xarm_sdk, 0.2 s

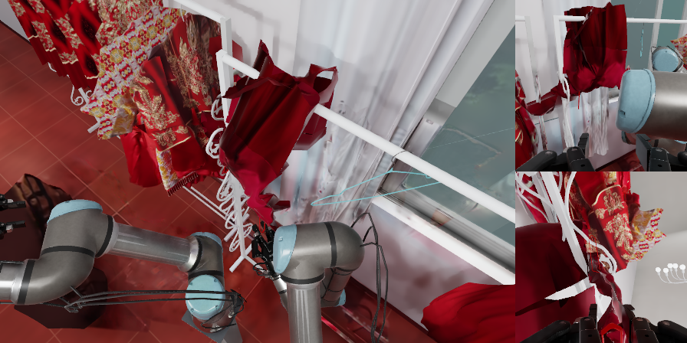R 276 213 1332, 54 79 30, -84 45 31, 30. L -91 705 1598, 70 -60 -38, -65 -76 0, 54. Camera -127 -2 2360, 48 26 -83, 48 -88 0
right.set_servo_cartesian([276.4, 212.5, 1331.5, 46.3, 64.6, 104.9])
right.set_gripper_position(294)
left.set_servo_cartesian([-91.5, 705.0, 1598.1, 179.6, -68.0, -40.3])
left.set_gripper_position(523)

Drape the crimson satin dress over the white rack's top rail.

right.set_servo_cartesian([272.2, 213.8, 1327.5, 45.9, 64.8, 104.7])
right.set_gripper_position(3)
left.set_servo_cartesian([-91.4, 704.9, 1598.3, 179.6, -68.1, -40.2])
left.set_gripper_position(527)
